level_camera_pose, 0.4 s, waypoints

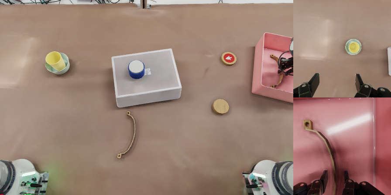R 702 838 476, 0 100 1, 96 0 -28, 31. L -556 368 510, -1 100 2, 100 1 3, 67. Camera 867, 0 93 37, 100 0 0
R675709369500600501596500472031 L361592377499600502600501503067

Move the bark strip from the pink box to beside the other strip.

R675711370500600500596500472032
